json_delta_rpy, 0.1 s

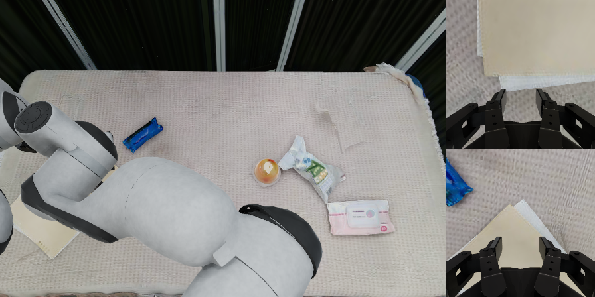R 462 335 86, -2 2 -100, -97 -24 1, 50. L 572 527 44, 0 0 -100, -85 52 0, 40. Camera 237 -20 870, 38 2 -92, 6 -100 0

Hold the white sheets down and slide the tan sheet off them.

{"right": {"position": {"x": 0.4, "y": 2.2, "z": -4.5}}}
